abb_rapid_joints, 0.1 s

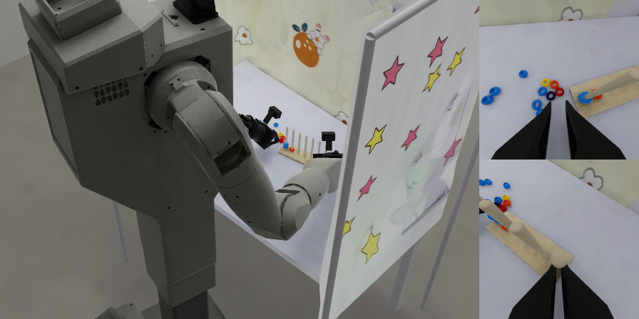R joints -22 -4 39 53 2 -16 29, 617 110 29, 38 64 -67, 86 -52 -1, 7. L joints -9 22 -14 -85 31 22 -17, 536 297 33, 74 7 -67, 8 -100 -1, 23. Torso joints -135. Base. Camera -471 -1095 1563, 38 62 -69, 85 -53 0
T_ROB_R: MoveAbsJ [-21.6,-4.4,38.9,53.0,2.3,-15.7,28.7], vmax, fine, tool0;
T_ROB_R: g_MoveTo 7.4;
T_ROB_L: MoveAbsJ [-8.9,21.7,-13.6,-85.0,30.8,22.5,-16.7], vmax, fine, tool0;
T_ROB_L: g_MoveTo 23.0;
Set_torso [-135.0];
Set_base [0.0,0.0,0.0];

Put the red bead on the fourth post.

T_ROB_R: MoveAbsJ [-21.5,-4.3,39.0,53.1,2.3,-16.3,28.8], vmax, fine, tool0;
T_ROB_R: g_MoveTo 2.9;
T_ROB_L: MoveAbsJ [-8.8,21.5,-13.6,-85.0,30.7,22.4,-16.6], vmax, fine, tool0;
T_ROB_L: g_MoveTo 23.1;
Set_base [-0.3,0.2,0.0];
